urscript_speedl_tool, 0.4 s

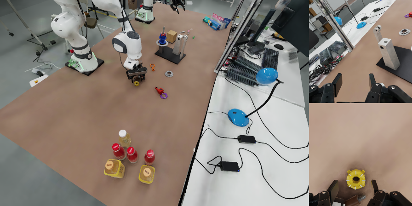R -95 728 702, -1 100 0, -95 0 -31, 65. L 276 476 1360, 42 48 -77, -88 42 -22, 54. Camera 767, 5 83 56, 100 -6 0

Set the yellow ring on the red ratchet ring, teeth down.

speedl(in_tool([0.000, 0.002, 0.026, 0.00, -0.01, 0.01]), a=5) # right
rq_move(71) # right
speedl(in_tool([0.000, 0.000, 0.000, 0.00, 0.00, 0.00]), a=5) # left
rq_move(105) # left
